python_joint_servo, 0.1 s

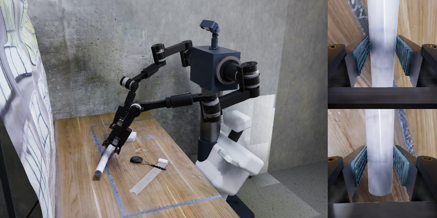R joints -13 103 -26 66 59 -25, 642 -54 55, 42 5 -90, 86 -34 38, 36. L joints 12 87 -26 96 -47 88, 727 158 54, 48 -20 -85, 79 -32 52, 37. Camera 932 1684 880, -31 -88 -34, -94 34 0
right.servo_j([-0.224, 1.803, -0.446, 1.159, 1.032, -0.441])
right.gripper.move(0.036)
left.servo_j([0.216, 1.521, -0.460, 1.676, -0.819, 1.531])
left.gripper.move(0.037)

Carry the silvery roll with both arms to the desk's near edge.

right.servo_j([-0.209, 1.764, -0.504, 1.172, 1.052, -0.434])
right.gripper.move(0.030)
left.servo_j([0.198, 1.512, -0.477, 1.667, -0.851, 1.524])
left.gripper.move(0.031)
